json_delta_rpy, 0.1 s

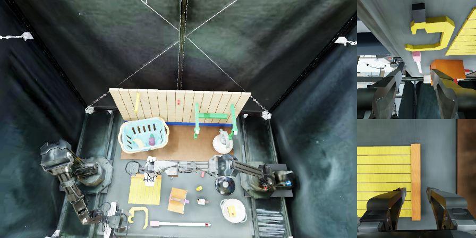R 3 160 57, 0 34 -94, 100 -2 0, 36. L -230 230 91, -7 -74 -66, 100 -9 0, 44. Camera -216 12 1228, 44 -1 -90, 2 -100 2

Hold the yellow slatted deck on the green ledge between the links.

{"right": {"position": {"x": 0.2, "y": 0.9, "z": -2.2}, "grip": 0.59}}
